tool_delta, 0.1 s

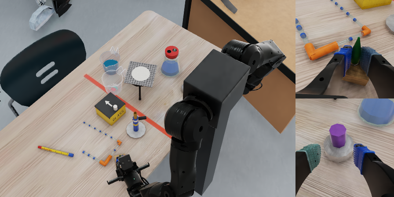R 228 1143 851, -85 43 30, 33 -1 94, 43. L -97 1168 509, -40 33 86, 90 -1 43, 12. Camera 1206, 1 83 56, 100 -1 0

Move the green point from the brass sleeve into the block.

R503498502500502501501 L500500500500500500488
